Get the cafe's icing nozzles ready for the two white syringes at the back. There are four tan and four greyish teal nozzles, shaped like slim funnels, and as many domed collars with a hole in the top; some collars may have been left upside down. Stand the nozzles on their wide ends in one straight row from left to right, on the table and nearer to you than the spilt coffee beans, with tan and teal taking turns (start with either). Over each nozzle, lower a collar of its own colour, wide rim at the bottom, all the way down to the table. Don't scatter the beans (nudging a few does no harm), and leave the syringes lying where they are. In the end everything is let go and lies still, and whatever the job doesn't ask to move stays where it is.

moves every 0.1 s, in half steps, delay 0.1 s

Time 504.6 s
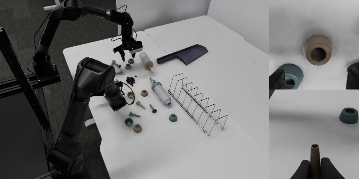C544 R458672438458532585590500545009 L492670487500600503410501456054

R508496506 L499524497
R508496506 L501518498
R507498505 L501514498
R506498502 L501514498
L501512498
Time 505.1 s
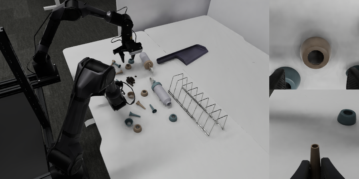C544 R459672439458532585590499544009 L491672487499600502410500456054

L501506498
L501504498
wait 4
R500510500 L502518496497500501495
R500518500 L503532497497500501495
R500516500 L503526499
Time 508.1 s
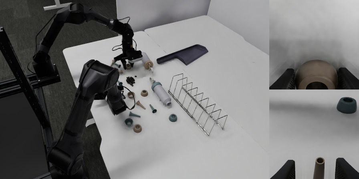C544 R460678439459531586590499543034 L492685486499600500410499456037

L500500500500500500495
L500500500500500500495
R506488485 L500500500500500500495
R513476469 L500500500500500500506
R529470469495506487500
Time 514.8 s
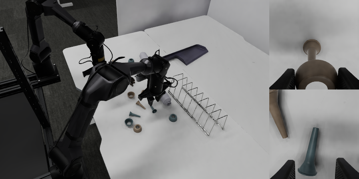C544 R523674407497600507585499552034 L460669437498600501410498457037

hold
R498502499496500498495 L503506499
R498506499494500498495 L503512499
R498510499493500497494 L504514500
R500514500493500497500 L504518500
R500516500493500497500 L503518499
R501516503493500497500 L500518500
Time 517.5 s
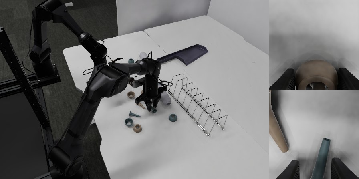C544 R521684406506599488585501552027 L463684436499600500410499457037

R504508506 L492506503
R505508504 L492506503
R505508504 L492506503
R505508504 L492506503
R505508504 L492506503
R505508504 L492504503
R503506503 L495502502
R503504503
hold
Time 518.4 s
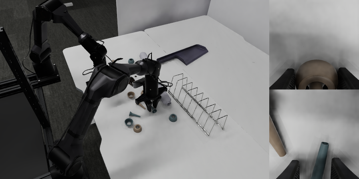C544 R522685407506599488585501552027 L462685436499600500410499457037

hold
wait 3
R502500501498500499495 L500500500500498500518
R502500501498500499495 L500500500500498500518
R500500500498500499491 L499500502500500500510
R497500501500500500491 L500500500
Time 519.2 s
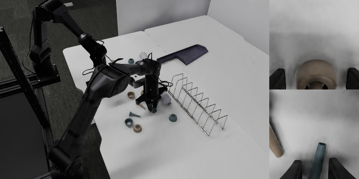C544 R522685407507599488585500552021 L462685436499600500410499457054

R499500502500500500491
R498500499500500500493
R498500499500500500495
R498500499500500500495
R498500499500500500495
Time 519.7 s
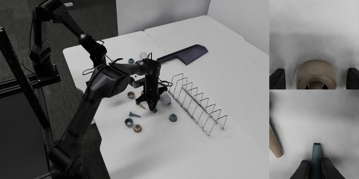C544 R522685407507599488585500552009 L462685436499600500410499457054

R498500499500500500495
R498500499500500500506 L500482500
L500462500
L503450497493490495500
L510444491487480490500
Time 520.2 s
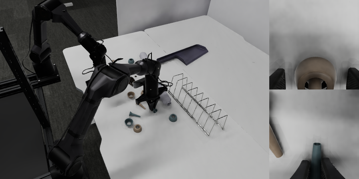C544 R522685407507599488585500553009 L462684436499600500410499457054

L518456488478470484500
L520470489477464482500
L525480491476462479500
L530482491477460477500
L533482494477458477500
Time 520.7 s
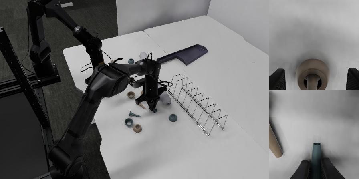C544 R522685407507599488585500553009 L463677434509599488420500440054

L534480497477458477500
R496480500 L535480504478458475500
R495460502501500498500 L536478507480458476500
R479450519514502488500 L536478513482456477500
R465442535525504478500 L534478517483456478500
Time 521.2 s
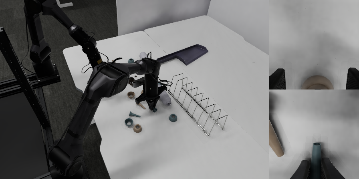C544 R521683407508599489585499553009 L467676433527594480439500421054

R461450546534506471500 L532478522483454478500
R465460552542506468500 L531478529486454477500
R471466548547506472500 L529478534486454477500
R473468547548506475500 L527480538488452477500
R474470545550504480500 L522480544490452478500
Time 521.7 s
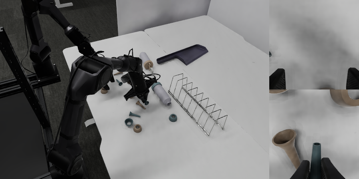C544 R512677414525596510584474547009 L471674438545588482466499406054

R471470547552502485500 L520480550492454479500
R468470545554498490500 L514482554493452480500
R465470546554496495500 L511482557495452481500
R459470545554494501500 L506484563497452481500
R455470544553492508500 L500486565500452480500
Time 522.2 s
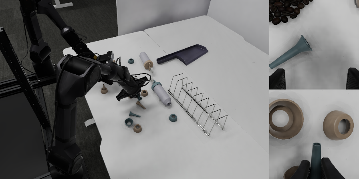C544 R505675420532587537582455535009 L472674446557582494494497400054

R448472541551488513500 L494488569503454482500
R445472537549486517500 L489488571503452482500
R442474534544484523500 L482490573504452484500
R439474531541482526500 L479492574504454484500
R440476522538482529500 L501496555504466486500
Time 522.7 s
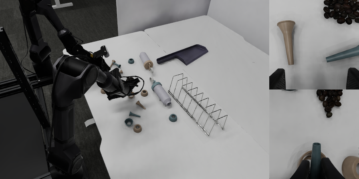C544 R491673426517573567585455527009 L468674462562576519529500404054

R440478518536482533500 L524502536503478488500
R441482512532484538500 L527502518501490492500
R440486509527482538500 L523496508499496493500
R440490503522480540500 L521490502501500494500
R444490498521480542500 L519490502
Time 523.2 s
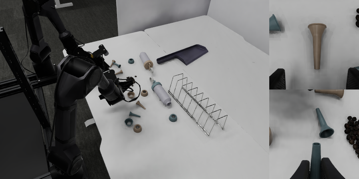C544 R478671429492557581591470530009 L468676467562573528541500409054

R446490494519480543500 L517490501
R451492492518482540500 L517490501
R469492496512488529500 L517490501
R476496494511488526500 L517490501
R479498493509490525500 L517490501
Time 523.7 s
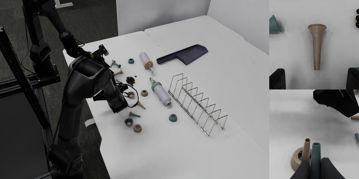C544 R467670427469544584592491539009 L468676467562573528541500409054

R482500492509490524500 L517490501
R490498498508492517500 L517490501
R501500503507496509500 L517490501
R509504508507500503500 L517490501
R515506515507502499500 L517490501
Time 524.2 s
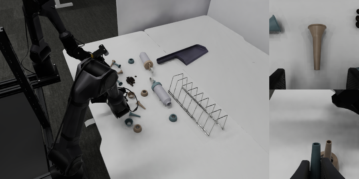C544 R463671426459536583590502544009 L468676467562573528541500409054

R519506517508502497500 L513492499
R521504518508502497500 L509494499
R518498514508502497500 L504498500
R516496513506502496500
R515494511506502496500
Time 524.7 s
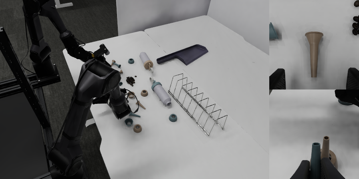C544 R463673427458535584590502544009 L470675467564572528541499409054

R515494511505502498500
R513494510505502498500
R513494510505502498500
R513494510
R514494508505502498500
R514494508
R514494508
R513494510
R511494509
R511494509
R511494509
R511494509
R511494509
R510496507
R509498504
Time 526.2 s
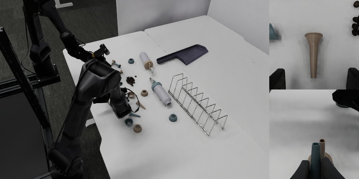C544 R464673428459534584590500544009 L470675467564572528541499409054

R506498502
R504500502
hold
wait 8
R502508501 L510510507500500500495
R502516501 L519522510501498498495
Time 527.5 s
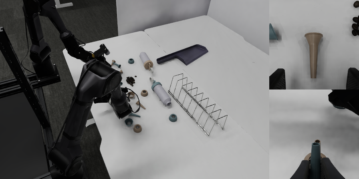C544 R465672428459534585590499544009 L470675467564572528541499409054

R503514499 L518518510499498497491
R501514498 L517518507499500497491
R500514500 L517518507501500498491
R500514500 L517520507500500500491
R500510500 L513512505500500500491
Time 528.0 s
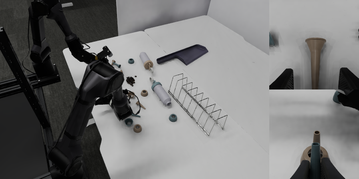C544 R466675428459534585590499544009 L473679469564571529542499409040

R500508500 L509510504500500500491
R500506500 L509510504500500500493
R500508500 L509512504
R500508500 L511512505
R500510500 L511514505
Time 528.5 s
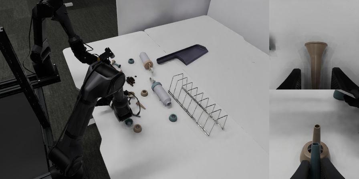C544 R466678428459534585590499544009 L476682471564572529542499409026

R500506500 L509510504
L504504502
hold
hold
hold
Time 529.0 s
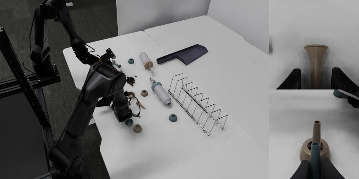C544 R466679428459534585590499544009 L477684471564572529542499409026

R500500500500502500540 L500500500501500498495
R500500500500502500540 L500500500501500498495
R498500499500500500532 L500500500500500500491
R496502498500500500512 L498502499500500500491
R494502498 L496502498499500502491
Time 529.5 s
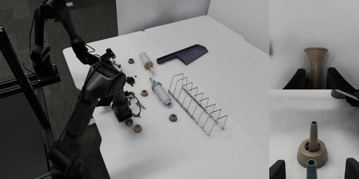C544 R466678428460533585590499543053 L477683471564571529542499409017

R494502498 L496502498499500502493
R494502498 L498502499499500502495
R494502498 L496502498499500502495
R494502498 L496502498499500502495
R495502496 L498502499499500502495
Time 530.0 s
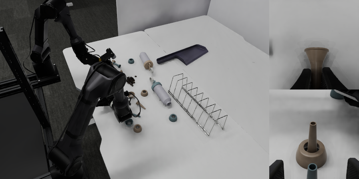C544 R466678428460533586591498542054 L477683471564571529542499409009

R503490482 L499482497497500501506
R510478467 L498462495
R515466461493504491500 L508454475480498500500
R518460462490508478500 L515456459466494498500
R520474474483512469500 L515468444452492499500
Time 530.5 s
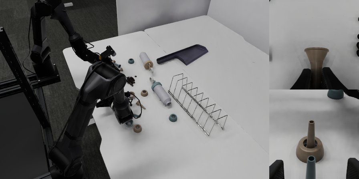C544 R469675424463535586591496541054 L478678470565572526542494410009

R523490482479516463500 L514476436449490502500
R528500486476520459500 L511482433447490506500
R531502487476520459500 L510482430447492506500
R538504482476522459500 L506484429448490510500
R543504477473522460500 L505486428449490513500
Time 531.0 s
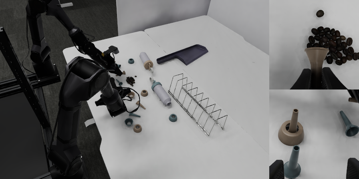C544 R473672422481551584592480533054 L482674459563578508549469418009

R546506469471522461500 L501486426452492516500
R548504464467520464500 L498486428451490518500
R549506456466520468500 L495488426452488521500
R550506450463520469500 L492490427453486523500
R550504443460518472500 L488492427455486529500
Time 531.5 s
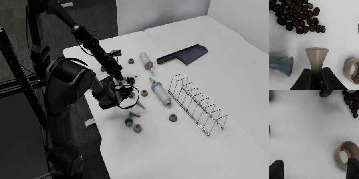C544 R484673415510569572588460526054 L483672445554583485561449439009

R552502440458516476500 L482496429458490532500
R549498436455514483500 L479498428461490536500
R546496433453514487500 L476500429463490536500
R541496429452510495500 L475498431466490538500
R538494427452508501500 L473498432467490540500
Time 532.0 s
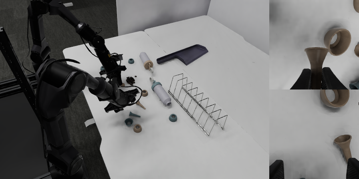C544 R494674403527584546585456530054 L482670433540586467577449462009

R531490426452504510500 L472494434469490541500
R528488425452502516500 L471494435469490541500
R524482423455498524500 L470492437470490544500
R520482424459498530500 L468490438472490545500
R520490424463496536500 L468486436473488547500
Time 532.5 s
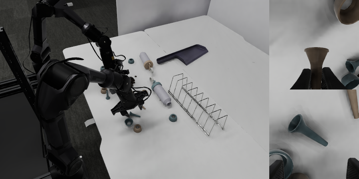C544 R501672391522595521587471539054 L480670423524586455590463477009

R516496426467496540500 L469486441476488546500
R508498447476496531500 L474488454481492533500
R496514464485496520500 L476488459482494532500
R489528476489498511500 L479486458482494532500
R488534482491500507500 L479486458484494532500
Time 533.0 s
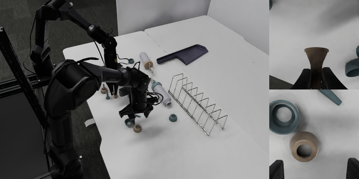C544 R506671380503600504590495543054 L477668415508584446598484490009

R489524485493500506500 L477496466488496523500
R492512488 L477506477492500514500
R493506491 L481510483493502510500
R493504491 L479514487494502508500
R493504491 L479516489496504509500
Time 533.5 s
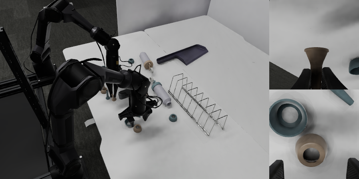C544 R505674379501600502590499544054 L476668411501581442600495495009

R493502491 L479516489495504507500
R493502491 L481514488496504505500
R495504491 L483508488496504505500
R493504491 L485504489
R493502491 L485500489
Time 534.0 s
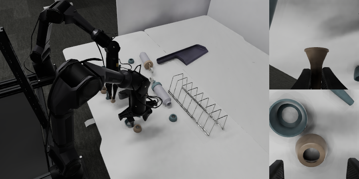C544 R505675379501600502590499544054 L475671411499581441600498495009

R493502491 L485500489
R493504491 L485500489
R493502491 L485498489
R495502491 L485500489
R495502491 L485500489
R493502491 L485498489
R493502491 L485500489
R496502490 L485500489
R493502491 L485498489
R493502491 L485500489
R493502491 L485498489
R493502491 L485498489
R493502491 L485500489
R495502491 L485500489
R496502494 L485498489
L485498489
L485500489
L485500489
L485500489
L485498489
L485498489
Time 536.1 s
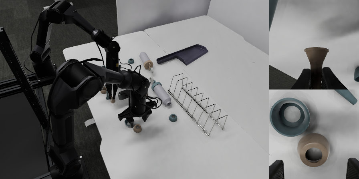C544 R504675379500600501590499544054 L475671411499581441600498495009

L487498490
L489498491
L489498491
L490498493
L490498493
